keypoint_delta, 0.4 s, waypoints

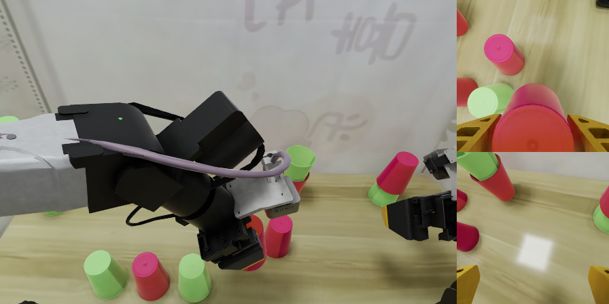R 312 406 275, -41 69 60, 91 24 34, 82. L 36 376 208, 52 85 12, 24 -1 -97, 47. Camera 544, 2 71 71, 100 -2 0

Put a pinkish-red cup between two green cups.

R508469556537540507560520469 L496546490487507513488506492
